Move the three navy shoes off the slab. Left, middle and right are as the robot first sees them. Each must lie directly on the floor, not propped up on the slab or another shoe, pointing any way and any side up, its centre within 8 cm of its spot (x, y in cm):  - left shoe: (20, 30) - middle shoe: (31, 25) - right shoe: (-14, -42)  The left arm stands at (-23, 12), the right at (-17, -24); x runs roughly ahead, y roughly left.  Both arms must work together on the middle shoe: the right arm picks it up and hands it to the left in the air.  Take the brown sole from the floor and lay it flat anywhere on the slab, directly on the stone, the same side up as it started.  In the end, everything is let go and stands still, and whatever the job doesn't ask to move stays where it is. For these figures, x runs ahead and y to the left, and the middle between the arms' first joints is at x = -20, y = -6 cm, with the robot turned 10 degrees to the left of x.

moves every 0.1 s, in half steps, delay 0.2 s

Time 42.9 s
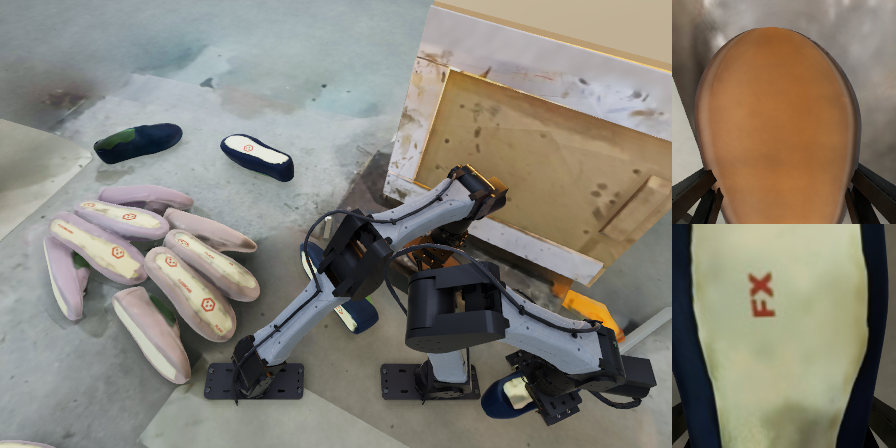C555 R596697290504600502535501406078 L558691358492600501564504577077

L507494489506500499490
L507494489506500497490
L505498490506500497490
L503496488
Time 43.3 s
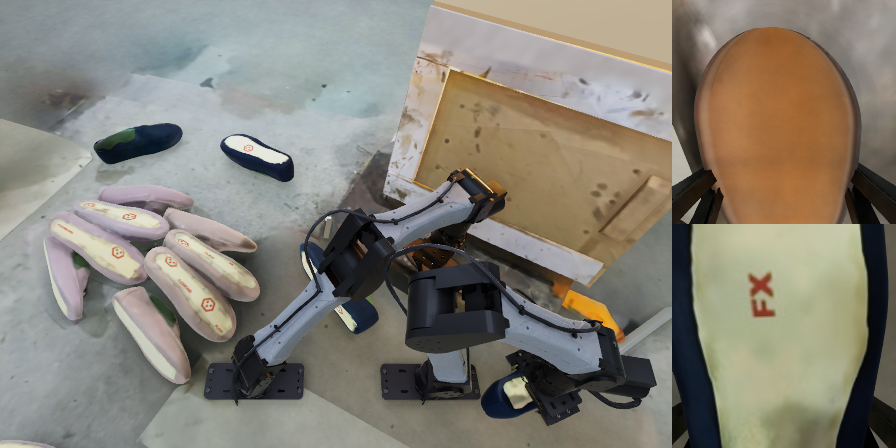C555 R596697290504600502534501406078 L558693358492600501563504577077

L503496488
L503494488
L503494488
L503496488
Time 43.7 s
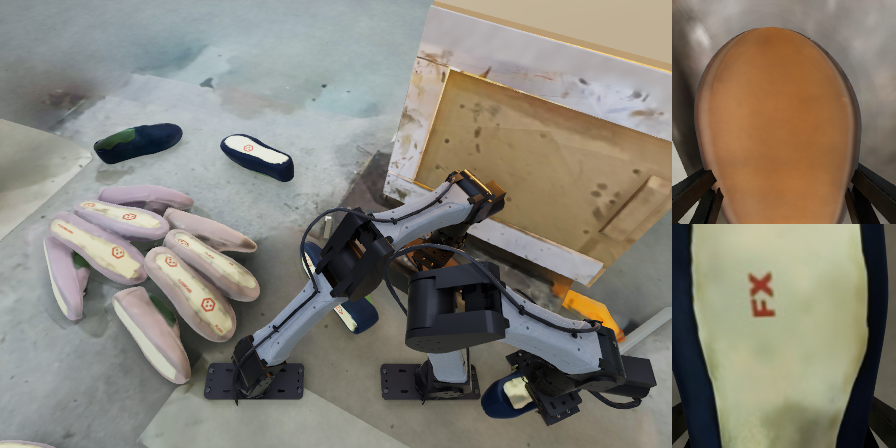C555 R596697290504600502534501406078 L559693358494600501564503577077

L503496488
L503496488
L503496488
L503496488
L503496488
L503494488
L503496488
L503496490
L503494490
L503494488
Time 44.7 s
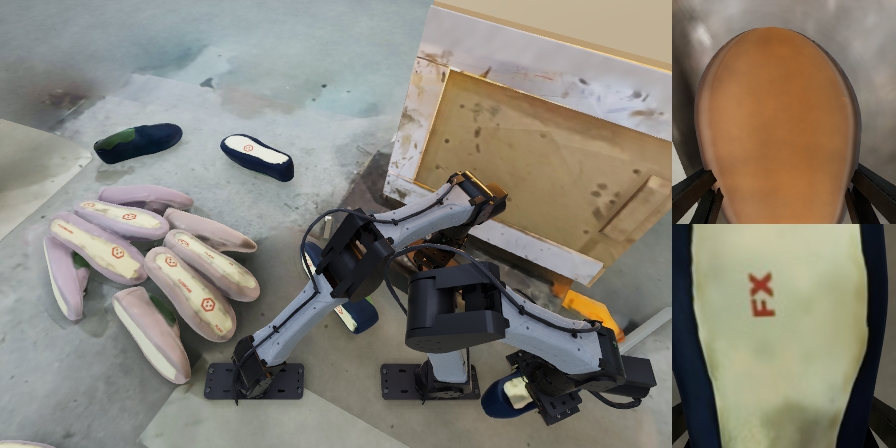C555 R596697290504600502534501406078 L559693358493600503563502578077

R498504498500500500521 L503492490500502500517
R498504498500500500521 L503490490500502500518
R496472498500500502517 L503492490500502500515
R490440501 L503492492
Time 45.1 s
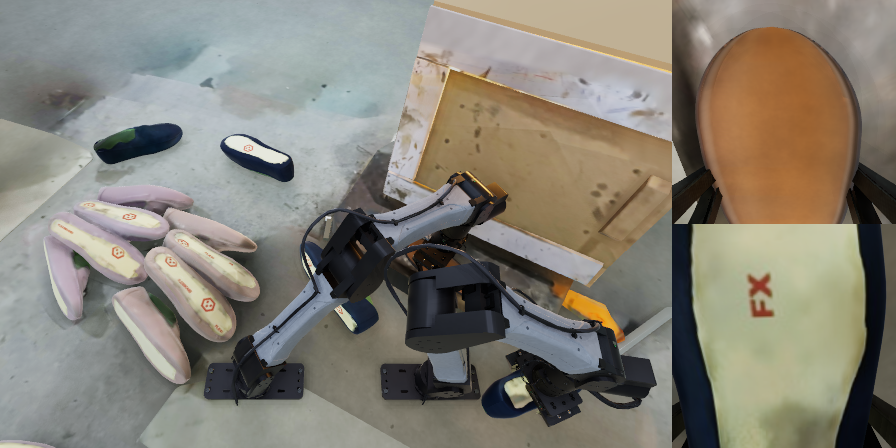C555 R597698289506600502534500406097 L559693358492600503563502577093

R500424498 L501492492
R524404494497500490500 L501456492
R526394494499500490500 L501422492
R551396489501500486500 L495408494504502496500
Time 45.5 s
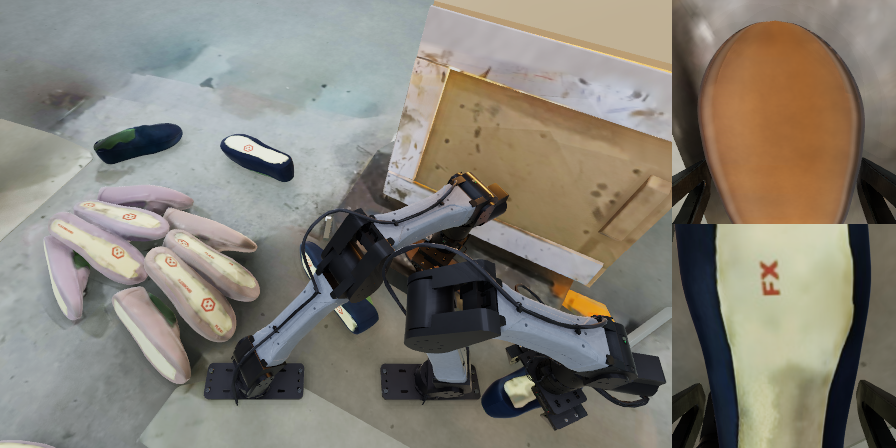C555 R596689290501600503534502406097 L558693357491600502563504577093

R573408487502500482500 L485412493507504493500
R551442491503498490500 L454438482508508497500
R520468498 L430440476512510499500
R500482504 L426440481516512497500
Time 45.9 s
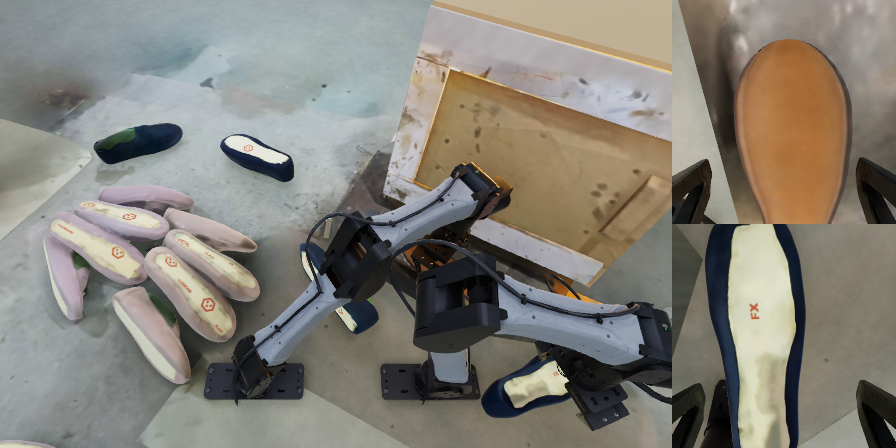C555 R606676287510599501532498405097 L554687355487599500563508577093

R501484506 L422446481516514499505
R501484506 L420456483516514501505
R501484506 L420462485514514501500
R501484506 L419462487516514501500
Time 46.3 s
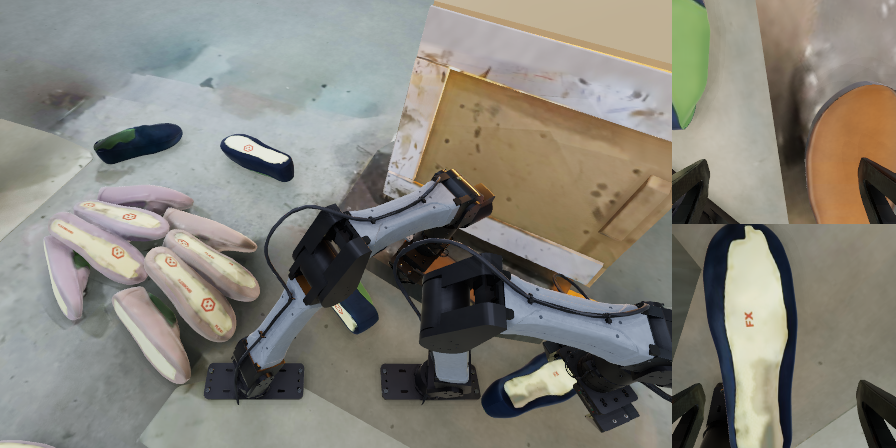C555 R606676287510600501532498405097 L541684349485599504567507574098

R501484506 L419462487516516501500
R502486504 L421464487516514501500
R502492502 L421466491516514501500
R500496502 L425470493516512501500
